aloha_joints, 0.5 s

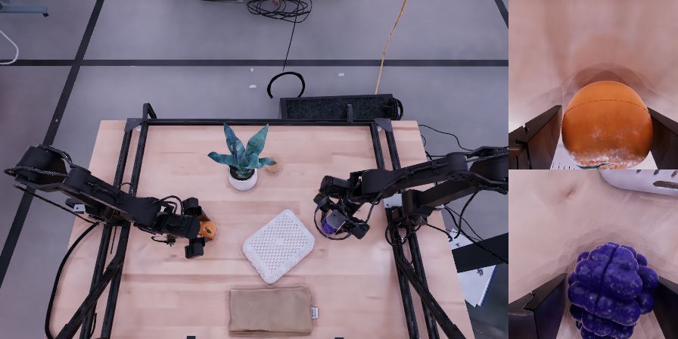R joints -7 80 28 -25 -19 -51, -25 -228 20, -29 28 -92, 69 72 0, 51. L joints -15 87 28 -2 -13 157, -42 159 22, 10 -52 -85, 98 19 0, 51. Camera -257 4 932, 42 1 -91, 1 -100 -1
[-0.261, 1.515, 0.488, -0.043, -0.232, 2.735, 0.64, -0.129, 1.389, 0.480, -0.428, -0.329, -0.897, 0.64]

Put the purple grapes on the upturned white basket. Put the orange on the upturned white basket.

[-0.262, 1.517, 0.491, -0.047, -0.232, 2.735, 0.50, -0.129, 1.388, 0.480, -0.428, -0.329, -0.897, 0.53]
